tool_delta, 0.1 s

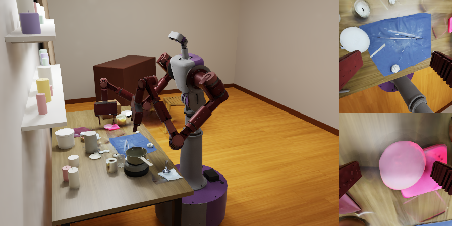R -464 837 2073, 0 100 0, 99 0 17, 92. L -213 681 1662, -22 93 31, -19 -35 92, 92. Base. Head 0 57. Camera 873, 0 34 94, 100 0 0

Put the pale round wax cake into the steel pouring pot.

R499500500500500480499 L500500500500500500500 B500500500 E500500
